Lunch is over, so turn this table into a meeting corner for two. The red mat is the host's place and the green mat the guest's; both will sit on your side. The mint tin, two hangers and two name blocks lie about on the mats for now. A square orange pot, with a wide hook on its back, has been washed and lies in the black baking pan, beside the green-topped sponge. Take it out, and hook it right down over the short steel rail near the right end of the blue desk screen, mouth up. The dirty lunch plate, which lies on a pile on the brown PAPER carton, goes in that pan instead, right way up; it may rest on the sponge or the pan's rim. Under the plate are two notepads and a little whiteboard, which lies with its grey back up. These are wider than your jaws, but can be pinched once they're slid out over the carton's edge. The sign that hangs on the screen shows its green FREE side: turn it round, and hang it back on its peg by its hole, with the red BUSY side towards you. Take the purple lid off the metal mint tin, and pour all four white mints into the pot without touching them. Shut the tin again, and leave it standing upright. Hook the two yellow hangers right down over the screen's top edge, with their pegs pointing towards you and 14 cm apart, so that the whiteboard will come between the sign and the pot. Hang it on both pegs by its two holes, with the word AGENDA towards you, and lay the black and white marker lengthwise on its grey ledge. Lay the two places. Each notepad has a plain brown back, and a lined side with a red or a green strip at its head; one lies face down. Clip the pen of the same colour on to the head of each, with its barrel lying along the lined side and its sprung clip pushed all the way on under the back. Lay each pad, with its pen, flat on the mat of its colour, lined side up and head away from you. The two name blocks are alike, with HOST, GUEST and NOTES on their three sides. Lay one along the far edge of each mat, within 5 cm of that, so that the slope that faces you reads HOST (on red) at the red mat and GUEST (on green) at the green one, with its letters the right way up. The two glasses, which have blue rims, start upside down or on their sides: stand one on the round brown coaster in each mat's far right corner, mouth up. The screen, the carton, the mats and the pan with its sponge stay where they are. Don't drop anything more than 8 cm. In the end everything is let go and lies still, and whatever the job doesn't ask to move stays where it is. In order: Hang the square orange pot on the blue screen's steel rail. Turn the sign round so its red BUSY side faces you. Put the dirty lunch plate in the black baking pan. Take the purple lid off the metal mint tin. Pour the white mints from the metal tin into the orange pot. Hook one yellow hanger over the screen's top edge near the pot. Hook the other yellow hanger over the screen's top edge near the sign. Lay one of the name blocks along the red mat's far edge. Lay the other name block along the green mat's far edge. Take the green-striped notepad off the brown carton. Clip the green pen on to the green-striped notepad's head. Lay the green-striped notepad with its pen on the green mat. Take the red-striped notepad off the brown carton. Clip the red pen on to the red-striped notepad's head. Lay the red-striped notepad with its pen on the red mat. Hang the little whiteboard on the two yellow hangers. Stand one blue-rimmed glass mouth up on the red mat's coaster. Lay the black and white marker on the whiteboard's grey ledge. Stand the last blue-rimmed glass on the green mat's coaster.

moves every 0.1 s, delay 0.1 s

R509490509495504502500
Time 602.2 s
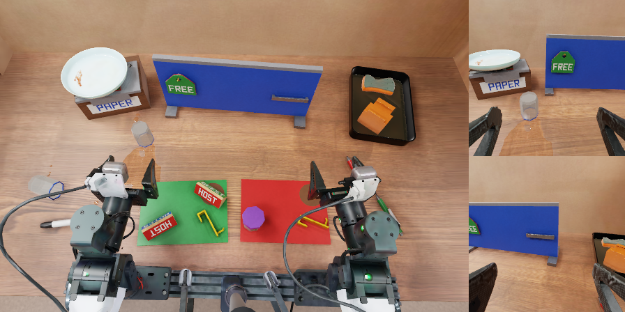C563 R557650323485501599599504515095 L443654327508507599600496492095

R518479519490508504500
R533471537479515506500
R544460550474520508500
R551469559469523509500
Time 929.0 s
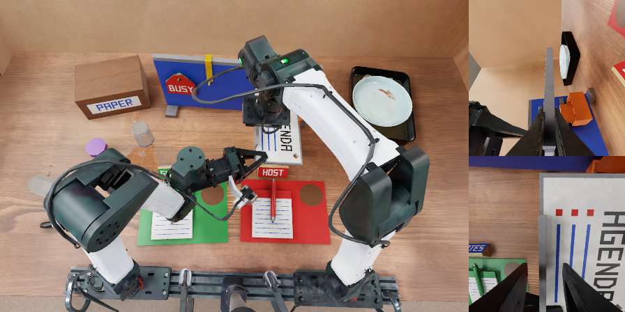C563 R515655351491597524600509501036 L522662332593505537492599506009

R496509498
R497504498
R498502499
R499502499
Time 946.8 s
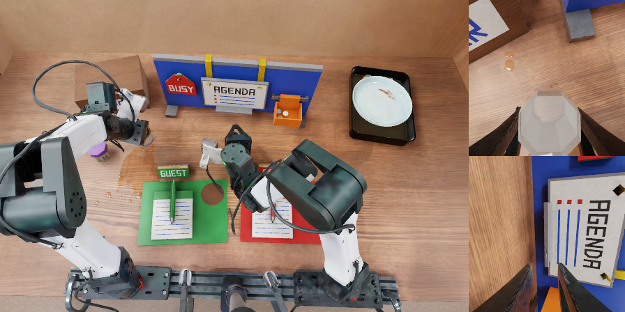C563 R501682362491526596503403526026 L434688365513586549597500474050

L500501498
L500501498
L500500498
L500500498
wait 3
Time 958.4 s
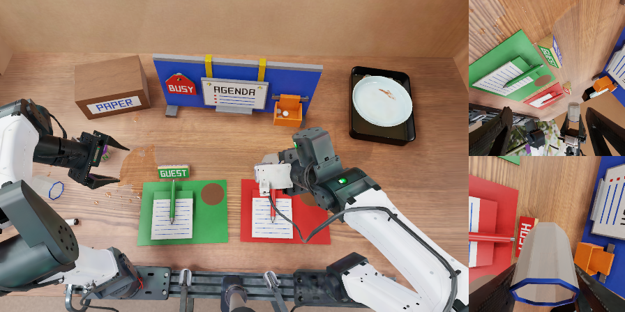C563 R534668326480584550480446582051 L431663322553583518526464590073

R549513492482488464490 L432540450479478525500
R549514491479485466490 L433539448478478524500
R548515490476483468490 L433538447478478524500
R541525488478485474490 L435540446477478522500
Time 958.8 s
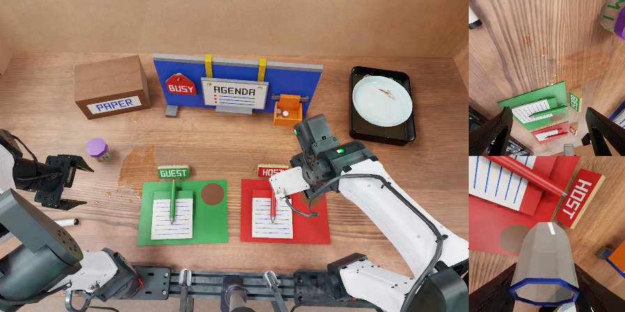C563 R549674321508597523456483588051 L407673312526595517509481598073

R533534485481487480490 L438541444476478520500
R522534486488492488490 L451536451478481515500
R517533485491495492490 L463531458481484511500
R512526487493498495490 L481523469485490506500
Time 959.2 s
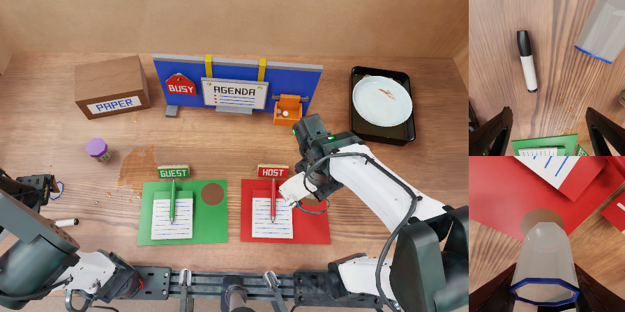C563 R555682320520597514446499584051 L388681302503600508491492599074

R510520487494499496490 L492517476488494502500
R505511493497500498490 L500513485492497500500
R501504499499500499490 L502510490494499500500
R501503498 L503511490495499499500
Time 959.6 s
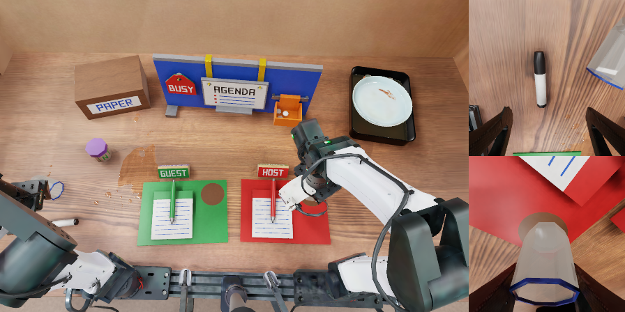C563 R555685321520597515445499583051 L386681300500600505489495599074

R503503496 L503511490495498499500
R504503496 L502511490495498499500
R503503496 L502511490495498499500
R503503496 L502511490495498499500
R504503496 L502511490495499499500
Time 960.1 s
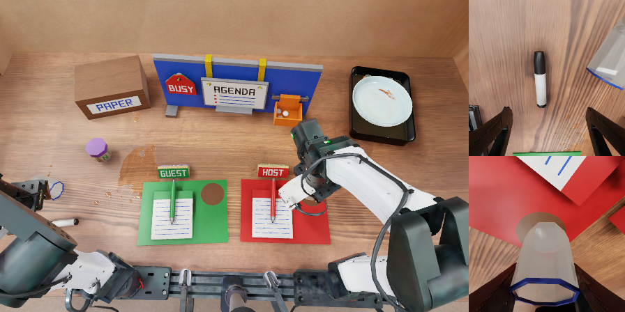C563 R555685321520597515445499583051 L386682300500600505488495599074

R503502496 L502509491495499500500
R503502496 L501506493496499500500
R502502497 L500504495497499500500
R502501498 L500503498
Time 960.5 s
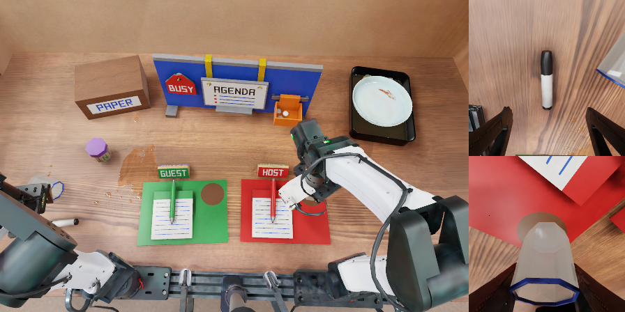C563 R555685321521597514445500583051 L387684298499600501487499599074

R502501497 L500502499
R501501498
R500501498
R501501498
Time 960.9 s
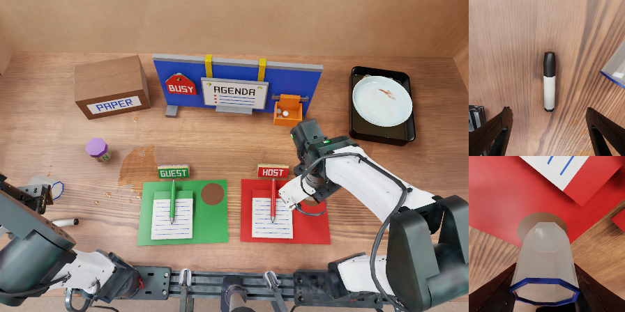C563 R555685321521597514445500583051 L387684298500600500487500599074

R501501498499500500540 L499509501500500500478
R501501499499500500540 L498518501500500500478
R500501499499500500537 L500524499500500498489
R500501499500500500508 L501524498
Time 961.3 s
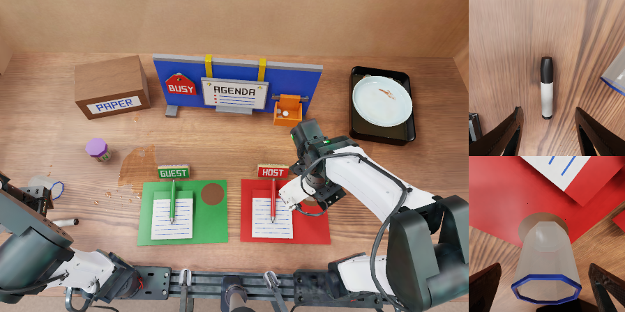C563 R555685321521597514445500583092 L386689298499600501487499599052

R494489503503499501500 L501520499
R488477507506499503500 L502518499
R488471508506500503500 L502515499
R487467511508500504500 L502514499
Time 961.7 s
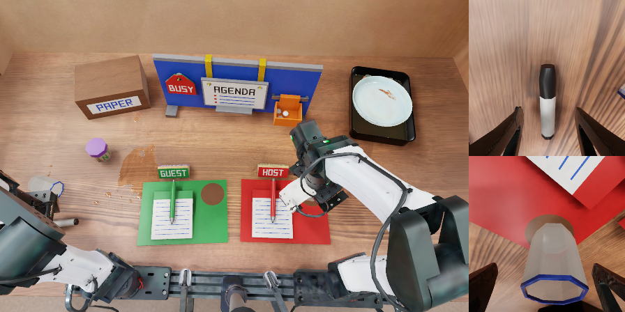C563 R555683319522597512444502583095 L386696298499600500487500599052

R488461506507500504500 L501510499
R487454502506500503500 L501506499
R490461501504500502500 L501503500
R495473500502501501500
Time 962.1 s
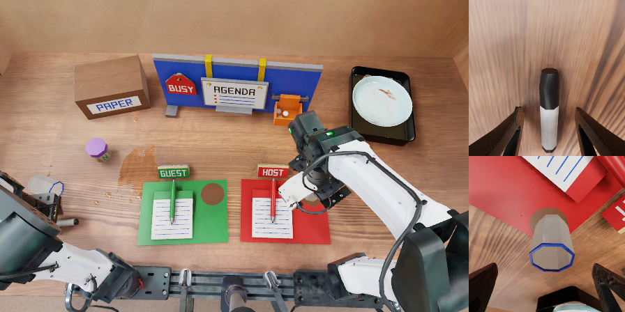C563 R553672318522597512444502583095 L386698298500600500487500599052

R498485500
R496489504503500502500
R495490507505500502500
R495490507505500502500
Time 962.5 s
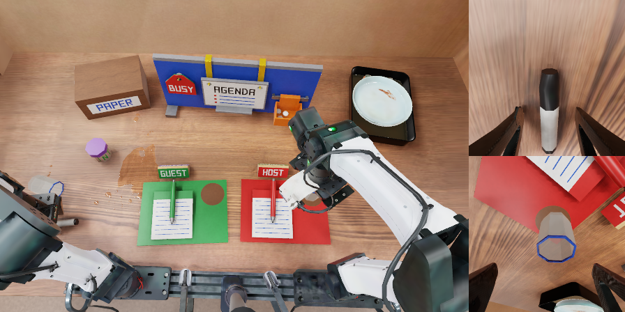C563 R554671317523597509444505583095 L386699298500600500487500599052

R495490507505500502500
R495490507505500502500
R495492505504500502500
R497494503503500502500
R498497502
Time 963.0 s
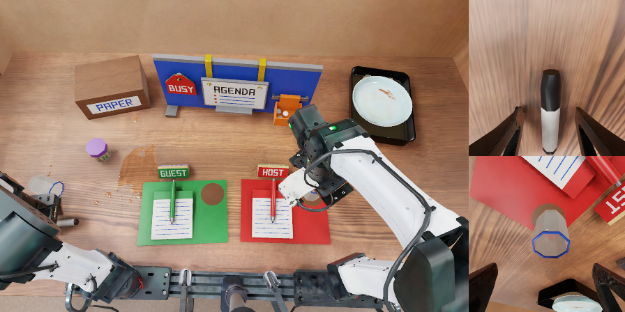C563 R553669318522597512444502583095 L386699298500600500487500599052

R499498501
hold
hold
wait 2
L500500500500500500460
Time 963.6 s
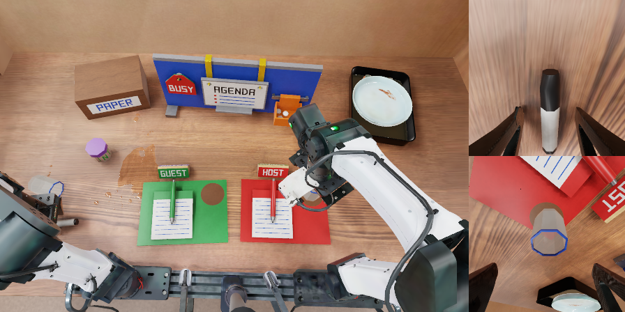C563 R553669318521597513444501583095 L386699298500600500487500599052

L500500500500500500460
L500500500500500500469
L500500500500500500484
L500500500500500500485
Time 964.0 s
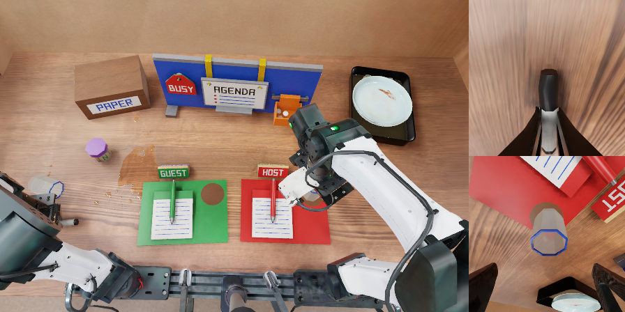C563 R553669318521597513444501583095 L386699298500600500487500599015

L500500499500500500485
L499500500
L500500500
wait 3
R504502498501508506500 L494478503501500503490
R508504495502516512500 L488456506503500506490
R510498495507526520500 L498445518504511509490
R510495493508532525500 L506442530506522514490
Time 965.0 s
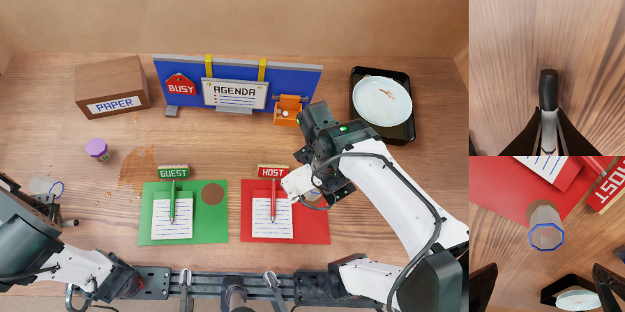C563 R555666319514597519456489589095 L386691298500600500488500599015

R508492493510535529500 L531464533503535513490
R506491494510536531500 L544483530500542512490
R505492494510537532500 L551493526498546513490
R503493496510537534500 L549494526498547514490
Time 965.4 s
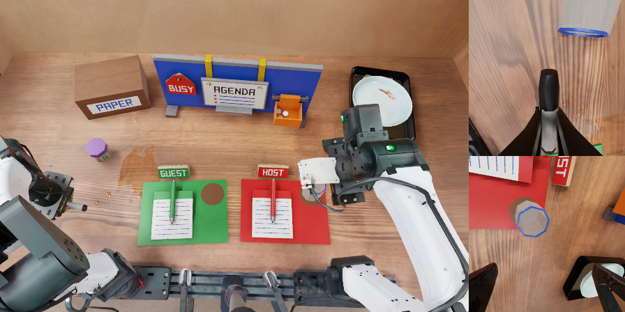C563 R560658320498593537498463593095 L402684309492600506532497595015

R503493497509536535500 L544489530501547516490
R503493497509536536500 L543488531501546517490
R503493498510536536500 L544485536502545518490
R503493498510536537500 L543481542504545519490
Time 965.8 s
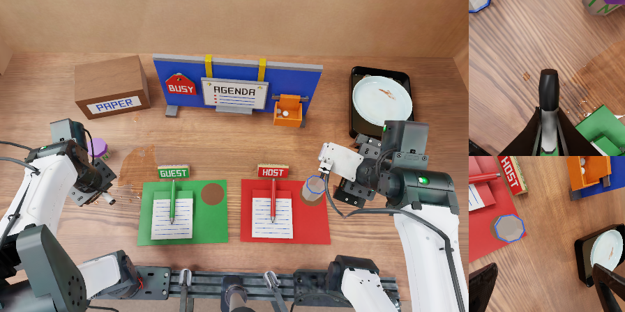C563 R564651321490580559545451574095 L421683319485598514576503565015

R504493499509536538500 L544480542504545519490
R505494500509536538500 L545480542505545519490
R509495501510537538500 L546480543506545520490
R513497501510539537500 L548480542506545521490
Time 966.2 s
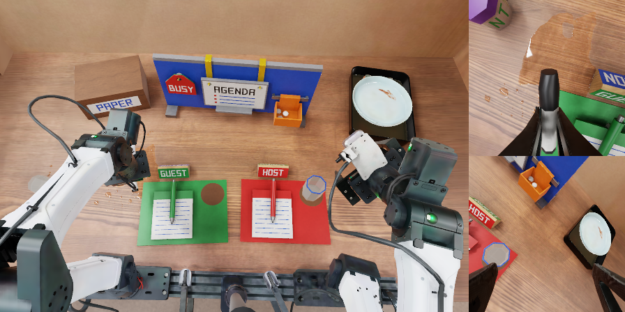C563 R568642322493561579581458540095 L439681330481594527597514519015

R511497501509538538500 L549479543507545521490
R511497502508538538500 L550479543507546522490
R512501502506534534500 L551478543508546522490
R515504502504531529500 L552478543509546523490
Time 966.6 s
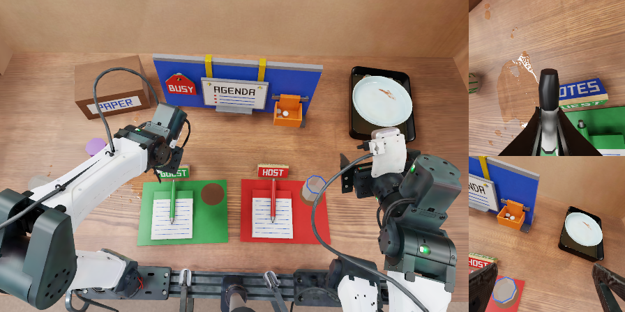C563 R569634322502544590599484505095 L458678342482589542591532472015

R514510501500523520500 L554477543510546524490
R511515501498515512500 L555477543510547525490
R508516502497509506500 L556477543511547525490
R505516502497505503500 L557477542512547526490
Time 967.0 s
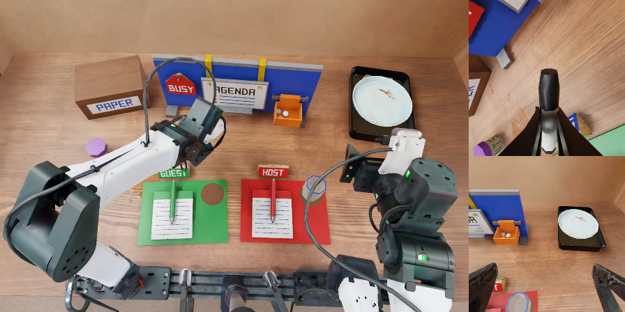C563 R572632322511541590599500488095 L478676354491581558560552438015

R503517502496503502500 L561478540513547525490
R502517502496502501500 L565478539513548525490
R502513501497502501500 L550484543512540522490
R501508501 L536490546510532519490
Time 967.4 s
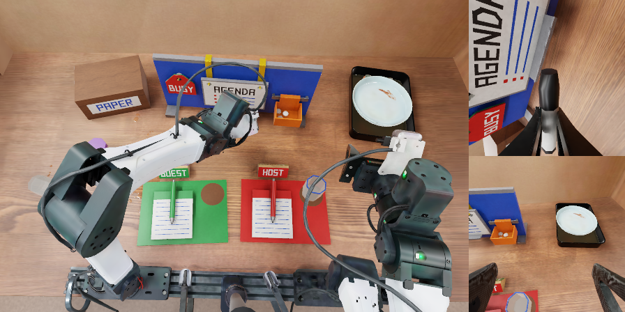C563 R572635322512543589599502485095 L497673366504571571515570430015

R501497501500500500500 L517506537505520514490
R500489501502500499500 L503519529501510511490
R500488501 L499512518500504506490
R500488501 L502499512502502502490
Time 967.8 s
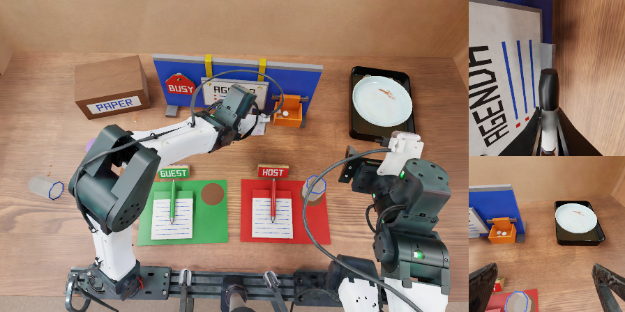C563 R572636322513543589599502485095 L499682374504571570493570429015

R500488500 L507485510504502498490
R500488501 L507483510504501497490
R500488501 L507484509504501497490
R500488501 L507483509504500497490
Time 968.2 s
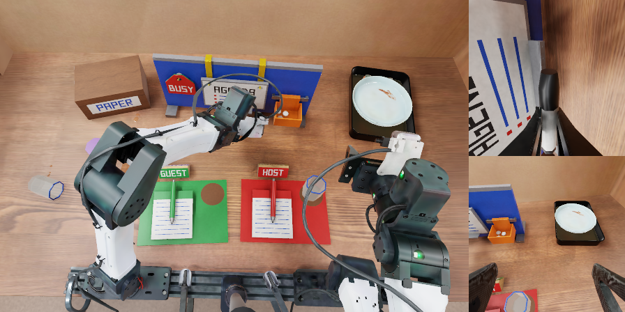C563 R573636322513543589599501484095 L499681375505571570492571430015

R500489500 L505486507503500498490
R499492500 L503491504
R499496500 L502496501
L501498500
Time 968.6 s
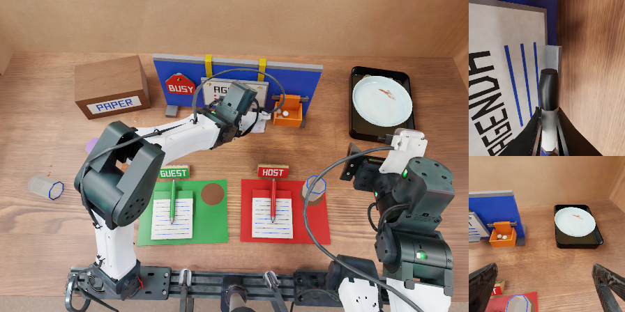C563 R573633322514541590599501485095 L501678377506569572493572431015

hold
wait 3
L500502502
L501504505
L501506508
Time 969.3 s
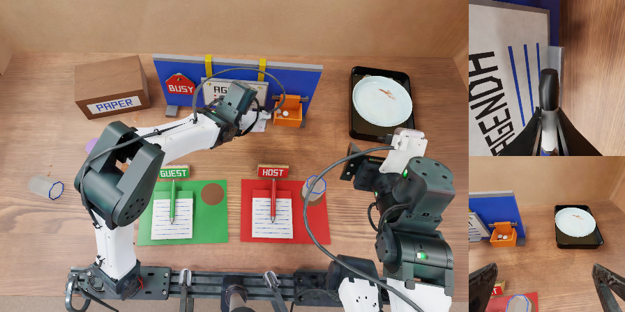C563 R572633322513542590599501485095 L501677378507568573493573432015

L500510509499499500490
L499515509
L498517510
L499515509
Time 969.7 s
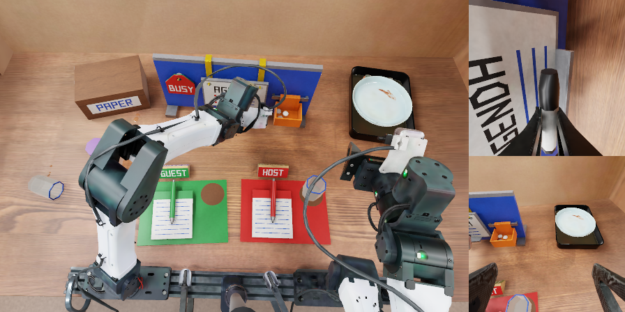C563 R572633322513542590599501485095 L502678380506568573494573432015

L499514509
L500511508
L500511508499499500490
L500512509
